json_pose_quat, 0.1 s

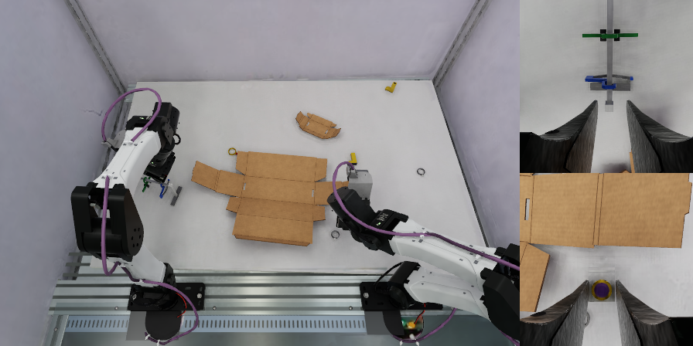R 215 -187 49, 72 -3 -70, -4 -100 0, 25. L 307 338 117, 12 49 -86, 97 -25 -1, 28. Camera -167 21 946, 50 4 -87, 0 -100 -4
{"right": {"position": [0.215, -0.187, 0.049], "rotation": [0.008, 0.921, -0.016, 0.389], "gripper": 0.025}, "left": {"position": [0.307, 0.338, 0.117], "rotation": [0.163, -0.764, -0.590, -0.204], "gripper": 0.028}}

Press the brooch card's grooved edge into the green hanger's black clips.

{"right": {"position": [0.214, -0.187, 0.047], "rotation": [0.009, 0.923, -0.015, 0.384], "gripper": 0.000}, "left": {"rotation": [0.163, -0.764, -0.590, -0.203]}}
